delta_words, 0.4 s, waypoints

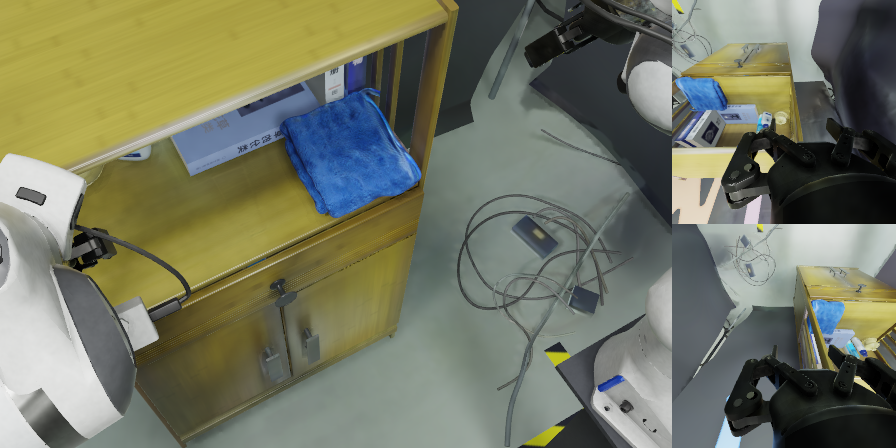R 275 678 647, -24 88 41, -85 1 -52, 87. L -296 672 326, -22 89 40, -88 -1 -47, 87. Camera 1197, 0 87 50, 100 0 0

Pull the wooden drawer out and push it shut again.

R left 158 down 56 near 82 tipaway 3 cw 1 tipleft 4
